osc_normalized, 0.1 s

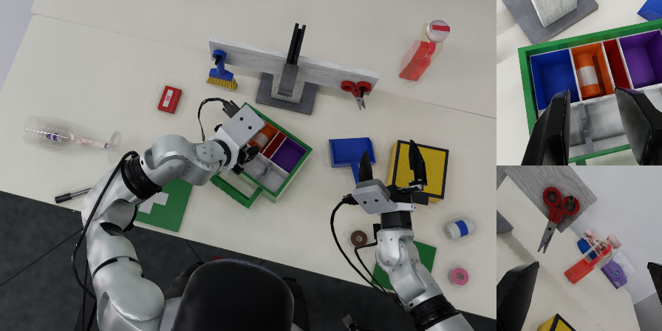R 355 -177 159, 96 27 0, 19 -68 71, 80. L 335 62 97, 55 -37 -75, -55 -83 1, 33. Camera 74 -2 940, 25 6 -97, 24 -97 0

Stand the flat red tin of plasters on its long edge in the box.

[0.000, 0.000, 0.000, 0.000, 0.000, 0.000, -1.00, 0.053, 0.146, 0.001, -0.033, -0.055, 0.111, -0.28]
